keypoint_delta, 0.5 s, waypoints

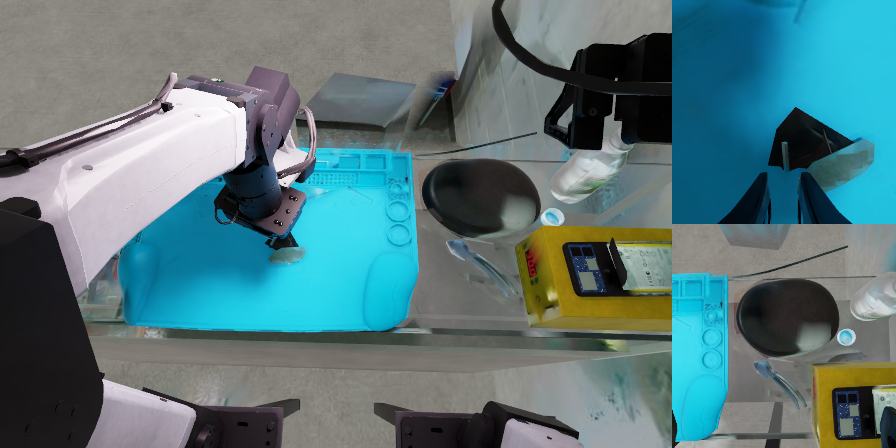R 235 247 205, 0 89 46, 100 2 -4, 98. L -97 498 221, -1 100 0, 90 1 -43, 17. Camera 550, 0 91 41, 100 0 0

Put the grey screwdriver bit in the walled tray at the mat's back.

R500500500 L500532500497500501504500497
